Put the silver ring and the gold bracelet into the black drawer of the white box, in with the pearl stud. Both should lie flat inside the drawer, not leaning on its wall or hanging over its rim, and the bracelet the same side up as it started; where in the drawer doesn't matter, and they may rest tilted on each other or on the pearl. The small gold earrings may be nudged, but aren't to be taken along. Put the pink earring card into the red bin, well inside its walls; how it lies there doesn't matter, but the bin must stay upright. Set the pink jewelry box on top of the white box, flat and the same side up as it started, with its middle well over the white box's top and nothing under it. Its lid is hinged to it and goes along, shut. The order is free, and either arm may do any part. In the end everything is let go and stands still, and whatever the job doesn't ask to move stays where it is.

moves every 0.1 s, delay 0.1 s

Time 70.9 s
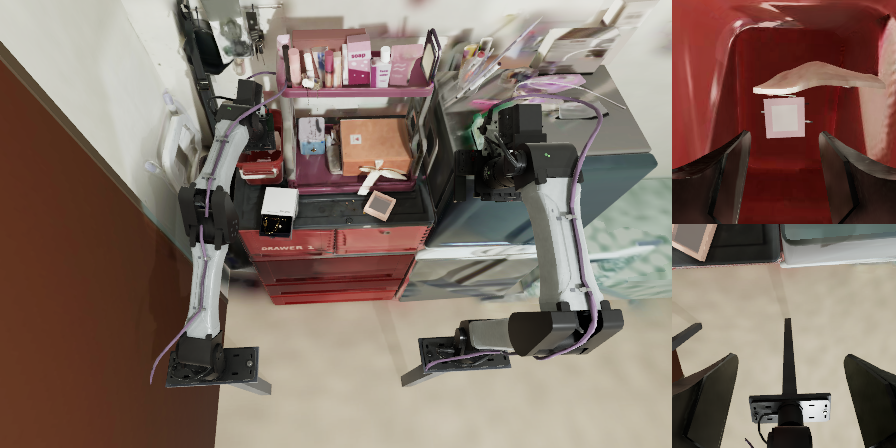C563 R576673356501587550600500498087 L448708425497583556600498509056

R482506526515514502500 L501447497510500499500
R482505527516514502500 L501453495508500499500
R480507527516514502500 L501453494509500499500
R474513527516514503500 L501442492511500498500
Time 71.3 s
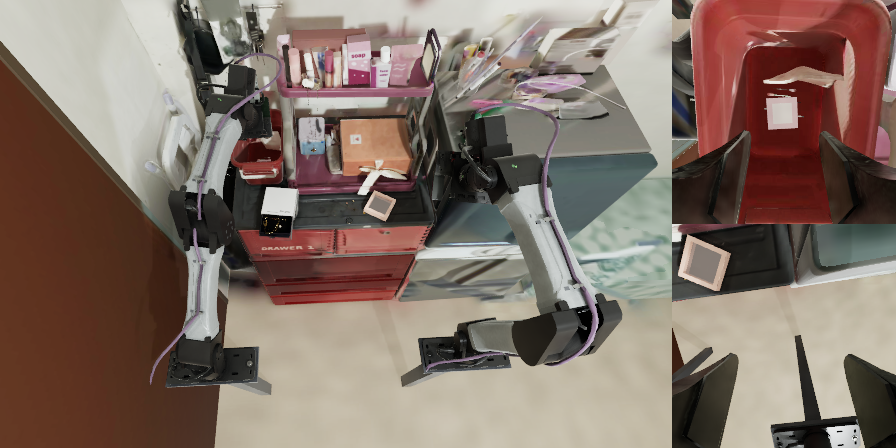C563 R569679361506582557599501489087 L447697425497578562600496509056

R481507523514512503500 L501443492510500498500
R481507525515513503500 L501440490512501498500
R479510527515514503500 L500442488511501498500
R473517528515514503500 L500441486511501498500
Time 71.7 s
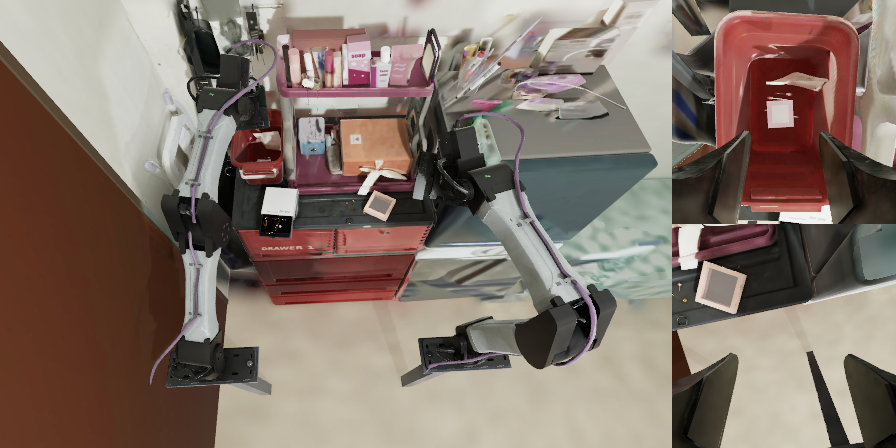C563 R561684366509576564598504481087 L447684423498573569599494509056

R480514525512512502500 L501448490511501499500
R479515526512513502500 L500459485509501500500
R477515527514514503500 L499467479507502501500
R471520528515514503500 L498470476507503502500
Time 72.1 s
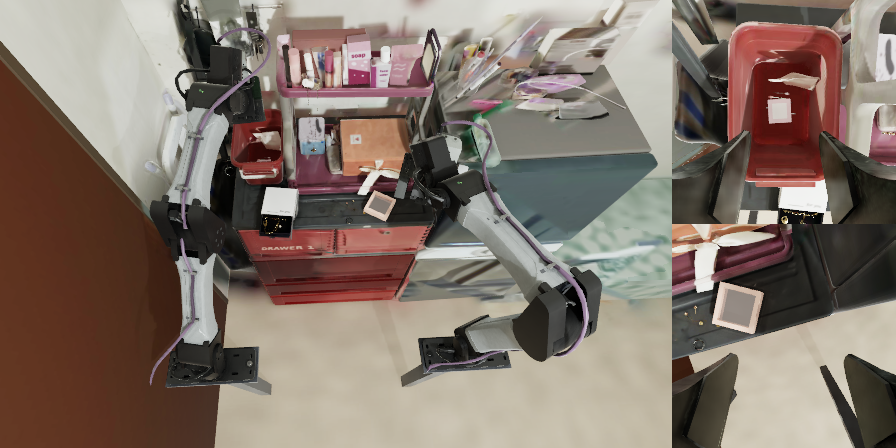C563 R553690371514571569596506474087 L446676418498570572599494509056

R470524528514514503500 L498468478509503503505
R470522530515515503500 L499469479509504503505
R470520530516515504500 L499473479509504504500
R473523528516515504500 L497477477508505505500
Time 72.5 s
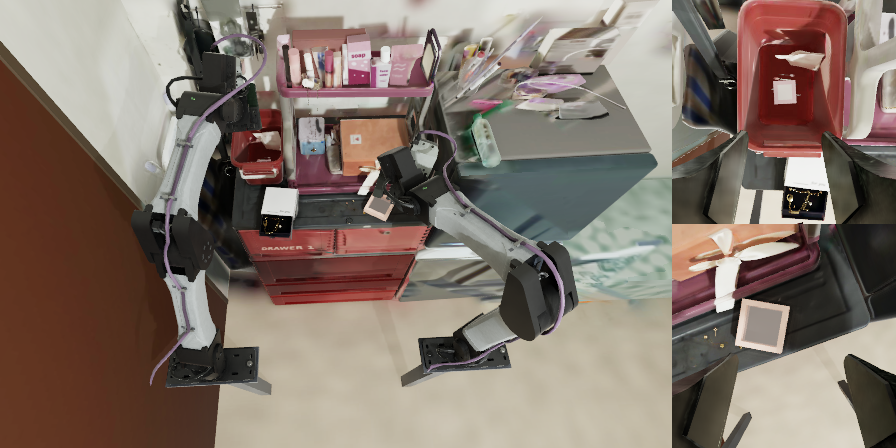C563 R543699377520565573594509467087 L445672410498568573600495508060

R476526527516515503500 L496481474507505505500
R481526525515515503500 L495480476507504505500
R487524521510512501500 L493482472506503504508
R492520517506509499500 L489486467505502503508
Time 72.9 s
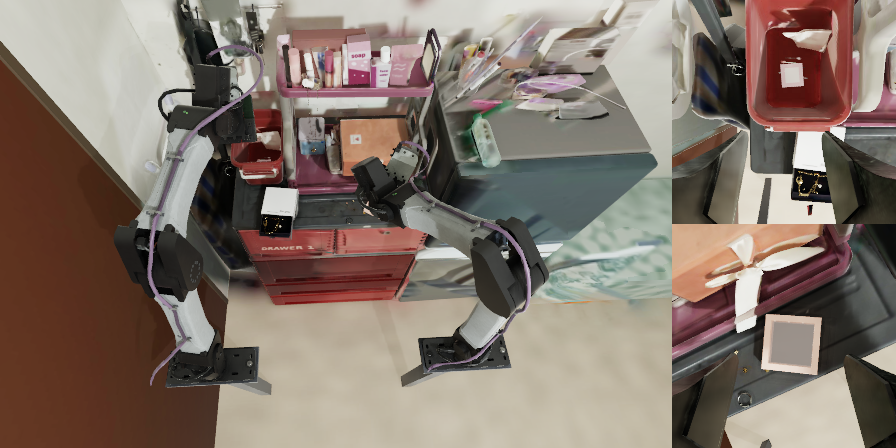C563 R536709383526559576590513459087 L443671400497568573600498506063

R495517515503506498500 L487490463503501502505
R495513515503505498500 L481490463503500501505
R494509515503504498500 L476491465503499501505
R496509514502503498500 L475494465501500501500
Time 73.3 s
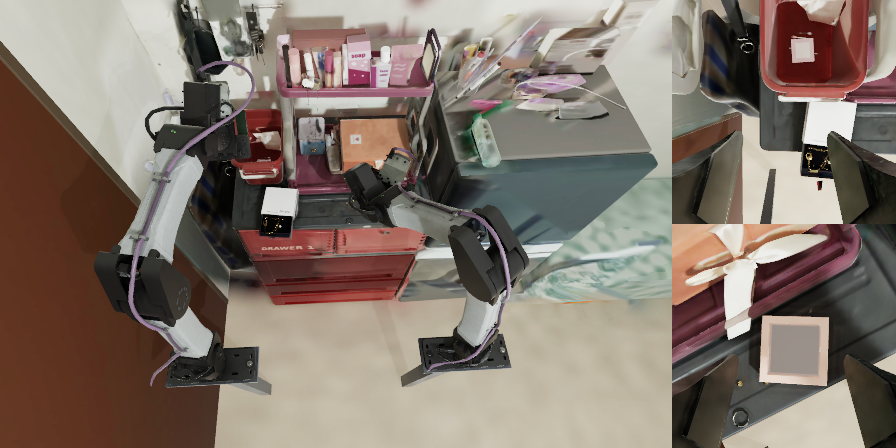C563 R535717385531561573589508456087 L437672387495569572600499508071

R497506512502503498500 L474496467500501500505
R498504510503503499500 L473498468499502500505
R499502509503503499500 L473502466497502500500
R499500509503503499500 L483502472497504499500
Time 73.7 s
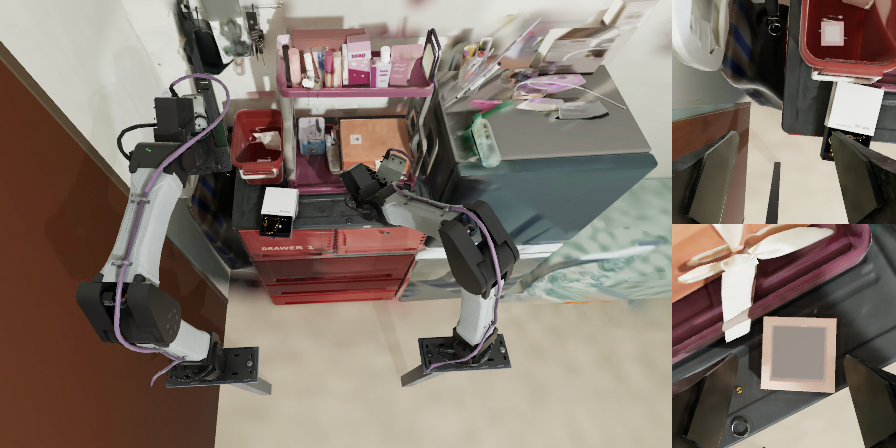C563 R534720386532561572589506456087 L426672379490570571599500514076

R499499509504503499500 L484503471496504499510
R500498509504503500500 L482505469495505499510
R500497508504503500500 L477508465494504499507
R500497508504503500500 L483506469495504499500
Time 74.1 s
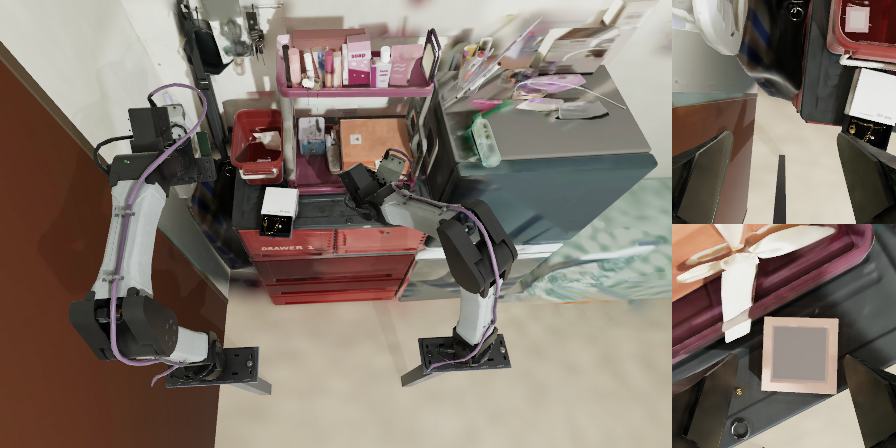C563 R534720386532561572589506456087 L417673372488572568598500517085

R500497507504503499500 L489505472495505498500
R500497507504503499500 L493504476496506498500
R500497507504503499500 L493505477496506498500
R500497508504503500500 L495504478496505498500
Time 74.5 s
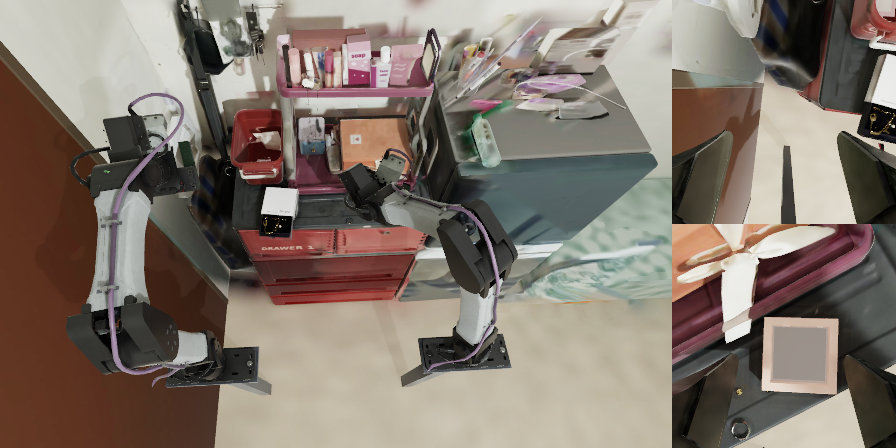C563 R534720386532561572589506456087 L410674366487574565598500519085

R500497508504503500500 L498503481497506498500
R500498507503502500500 L500502483497506498500
R500497506503502500500 L503502485498506498500
R500497506503502500500 L504502486498505498500
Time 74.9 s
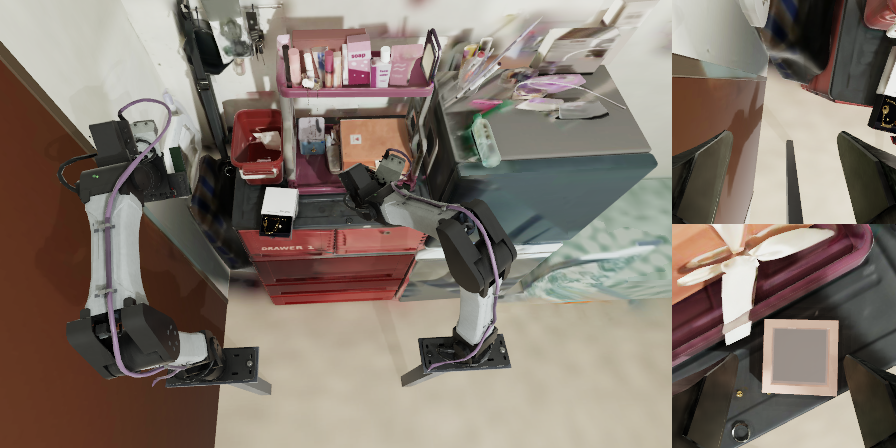C563 R534720387532561573589506455087 L407675363487576564598500519085

R499498506503502500500 L504502486498505498500
R500498506503502500500 L502501486498505498500
R500498506503502500500 L501502485498505498500
R500498506503502500500 L504501487498505498500
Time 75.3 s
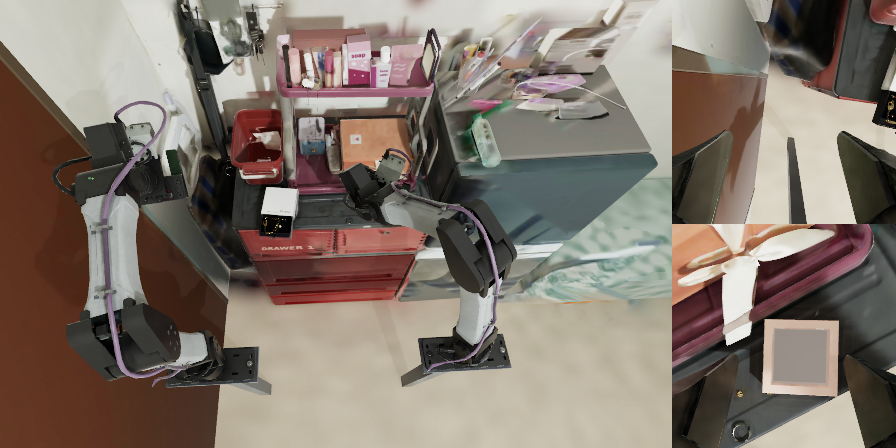C563 R534720387532561573589506455087 L405675362487577563598500519085

R500498505503502500500 L507501489499505498500
R500498505503502500500 L509500491499505498500
R500498505 L509500491499505498500
R500498504 L508499491499505498500
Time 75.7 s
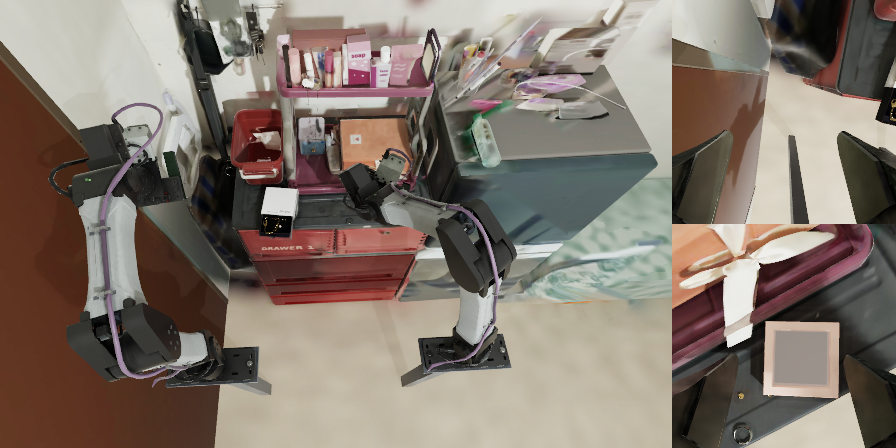C563 R534720387533560573589506455087 L404676361487577562598500519085

R500499504 L508499492499505499500
R500499504 L508499492500505499500
R500499503 L508499492500505499500
R500499503 L508499492500505498500
R500499503 L508499493500505498500
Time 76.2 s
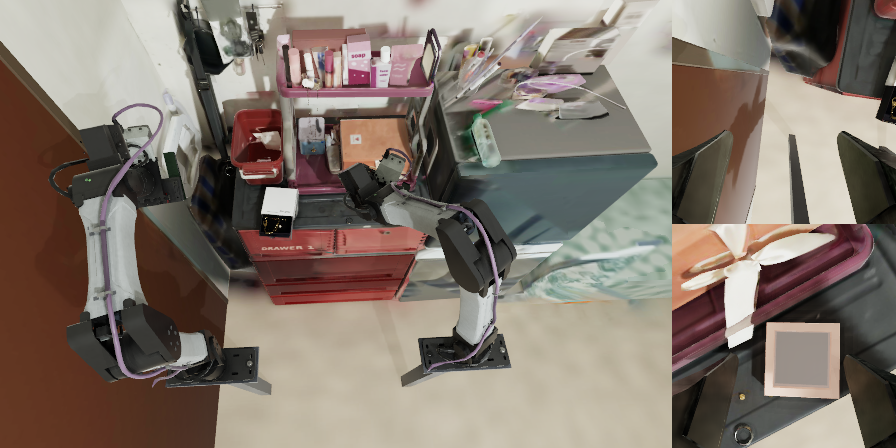C563 R534720387533560573589507455087 L405676361487577562598501519085

R500499503 L508499493500505498500
R500499503 L508499493500504499500
R500499503 L507499493500504499500
R500499503 L507499493500504499500
R500499503 L507499493500504499500
R499499502 L507499493500504499500
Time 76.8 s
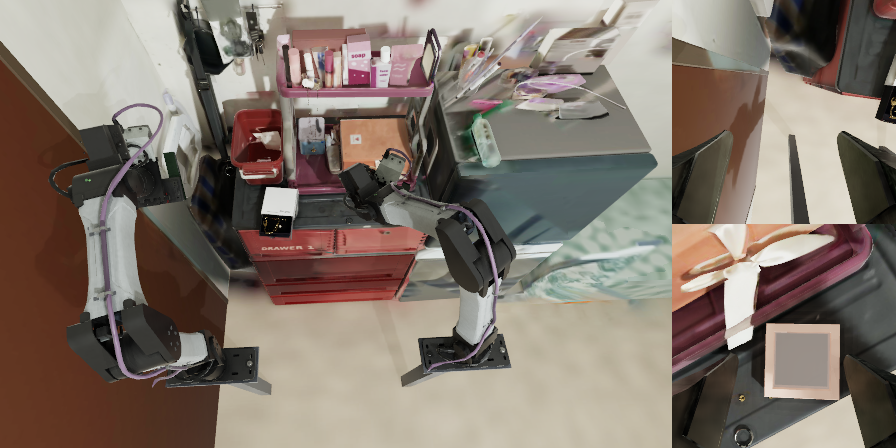C563 R534720388533559573589507455087 L405676361488577562598500519085

R499499502 L507499493500504499500
R499499502 L507499494500504498500
L506500496499503498500
L504502497499502499500
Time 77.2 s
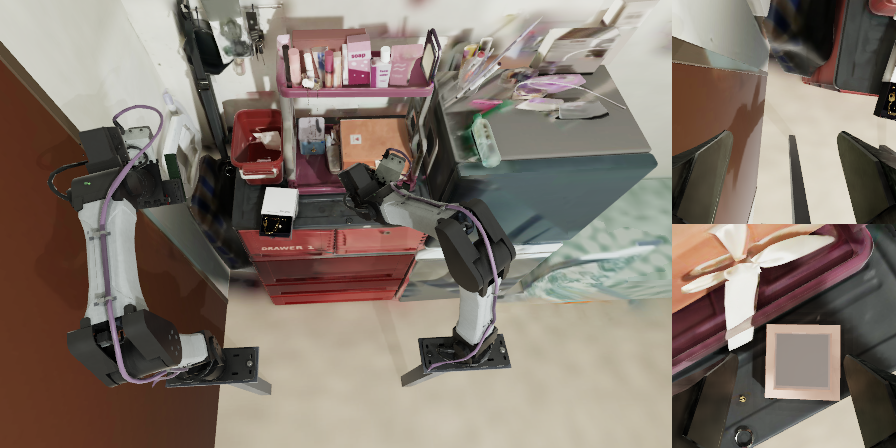C563 R534720388533559573589507454087 L406675359490577563599500516085

R500499502 L502503498
L501502499
L501501499
hold
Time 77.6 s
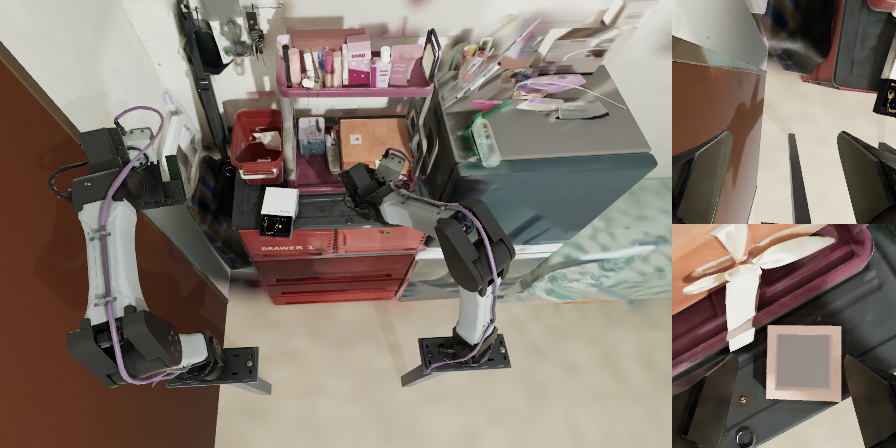C563 R534720388533559574588508454087 L406675359490577563599500516085

hold
R501501499
R503503497499501499500
R504505496
R505506495
R505506495
R504506495
R504507495
R504507495
R504507495
R504506495
R504507495
R504507495
R504506495
R504506495
R504506495
R504507495
R504507495
R504506495
R504506495
R504506495
R504506495
R504506495
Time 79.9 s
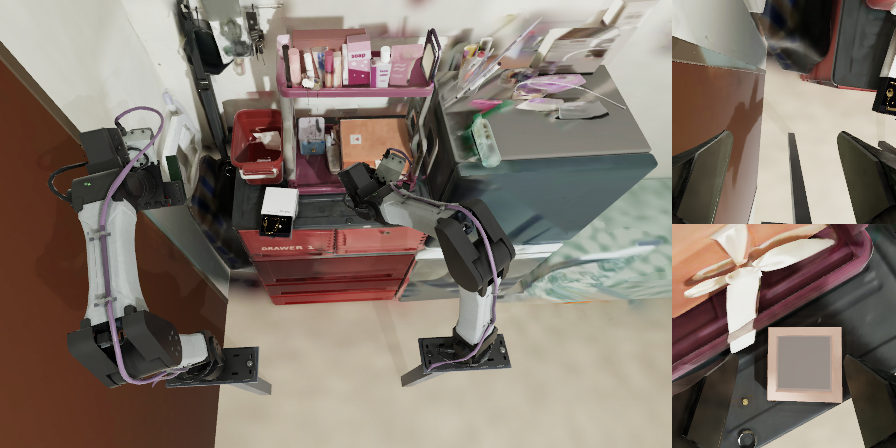C563 R534720388534558574588508453087 L406675359491577563599499515085

R503505496
R502503498
hold
hold
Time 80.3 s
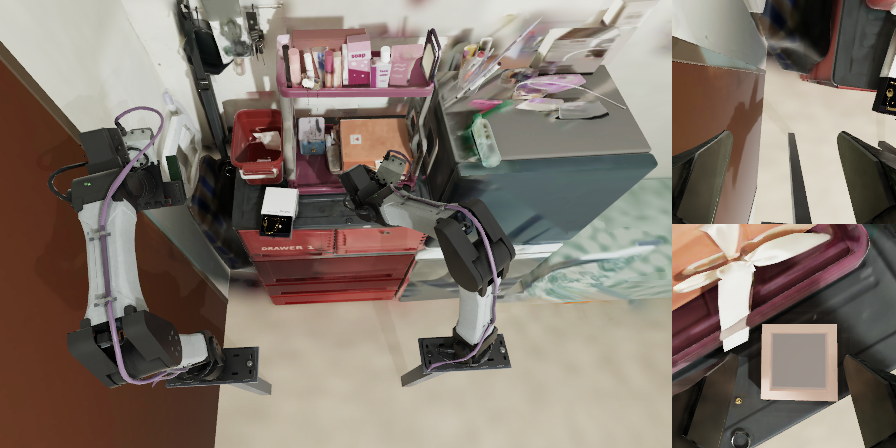C563 R535721387534559573588506453087 L406675359491577563599499515085

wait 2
R501503499
R501506498498500499500
R501507499
R500508499
R500509499498500499500
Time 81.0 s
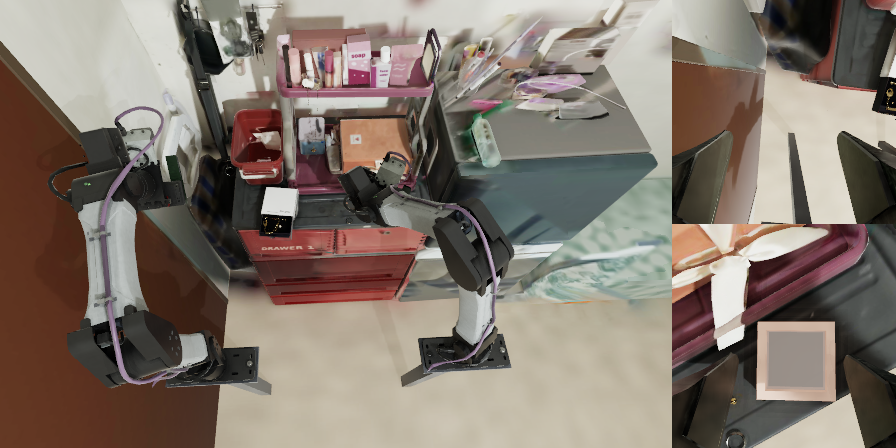C563 R536723387535560572588505453087 L406675359491577563599499515085

R500508499
R500509499498500499500
R501508499498500499500
R500507499
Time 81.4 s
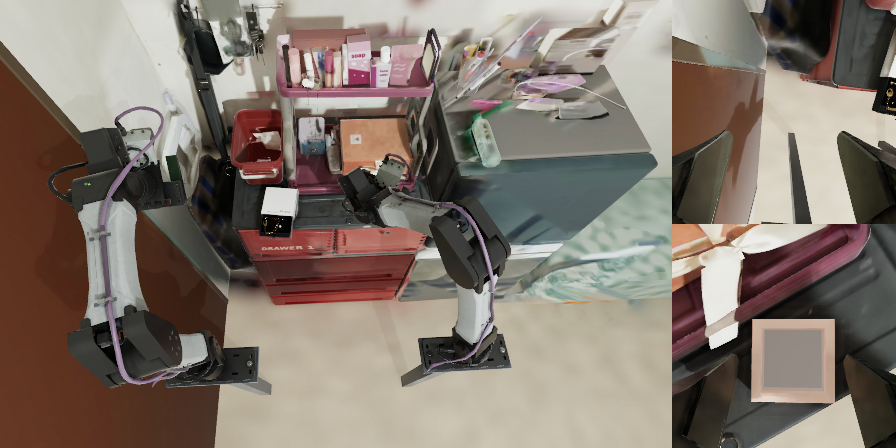C563 R536725386536560571588503453087 L406675359491577563599499515085

R500508499498500499500
R500509498498500499500
R500508499
R501507499498500499500
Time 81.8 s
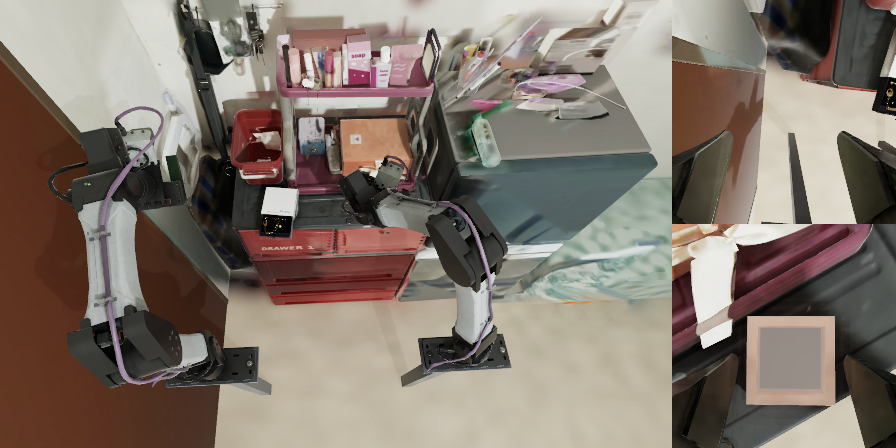C563 R536728386537561570588501453087 L406675359491577563599499515085

R501507499498500499500
R500507499
R500508498498500498500
R500508498498500498500
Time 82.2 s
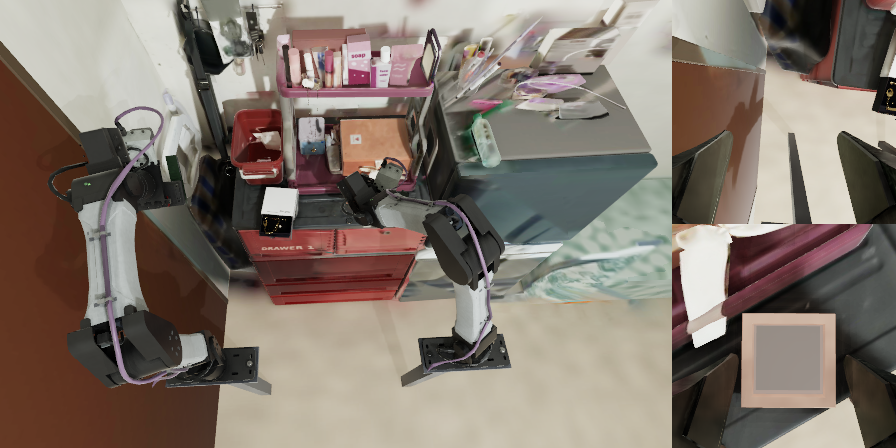C563 R537730385538562569588499453087 L406675359491577563599499515085

R500500500500500500500
hold
hold
hold
R499500499500500500469
